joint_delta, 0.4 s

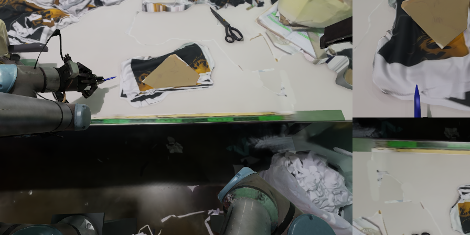R joints 45 -128 111 -95 -70 -40, 373 -354 420, 49 0 -87, 0 100 0, 88. L joints 87 -66 133 -191 -121 -116, 539 264 69, 46 -54 -71, -89 -33 -32, 7. Camera 74 -3 733, 41 -2 -91, -4 -100 1

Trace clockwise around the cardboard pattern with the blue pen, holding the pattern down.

R500500500500500500495 L469467492533510641493
